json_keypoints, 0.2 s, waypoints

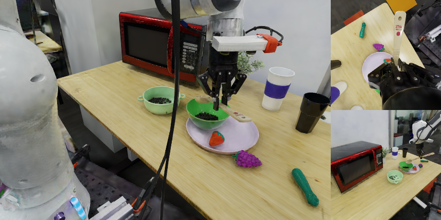R 386 -222 172, -26 -17 -95, -64 77 4, 20. Camera -123 -342 489, 72 42 -55, 50 -87 0
{"arm": {"points": [417.3, -201.8, 285.8, 398.4, -237.6, 171.1, 372.9, -207.1, 172.7]}}

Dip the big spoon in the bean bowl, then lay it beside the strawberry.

{"arm": {"points": [355.1, -197.6, 259.7, 349.8, -212.8, 140.3, 334.6, -199.8, 141.0]}}
